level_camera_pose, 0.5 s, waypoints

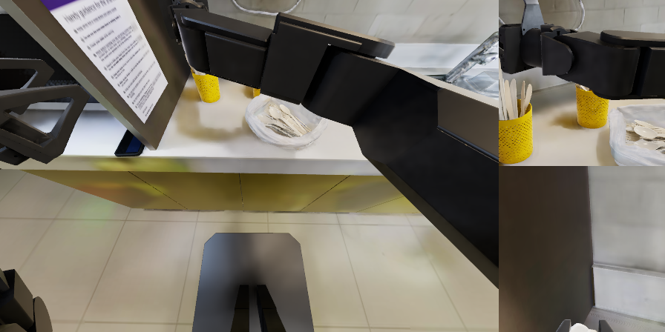R -174 108 535, -37 3 93, 93 6 37, 12. L -240 97 177, 57 -4 82, 82 0 -57, 99. Base. Camera 363, 1 86 51, 100 -1 0
R457527384463503593593506537012 L440524294557496582582500443099 B500500500

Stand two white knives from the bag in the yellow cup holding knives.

R456536383463503593593507537006
